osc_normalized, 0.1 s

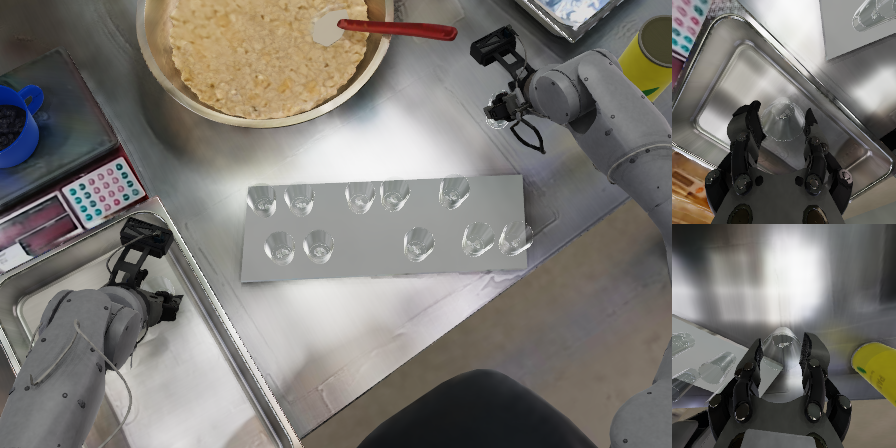R 538 -487 110, 42 1 -91, 1 -100 0, 53. L 531 176 136, 29 -25 -92, -74 -67 -5, 54. Camera 194 53 1194, 27 -16 -95, -51 -86 0

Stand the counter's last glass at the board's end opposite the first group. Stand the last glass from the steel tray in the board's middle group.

[-0.025, 0.019, -0.001, 0.002, 0.005, 0.030, 0.80, -0.023, -0.083, 0.000, -0.006, 0.000, -0.040, 0.78]
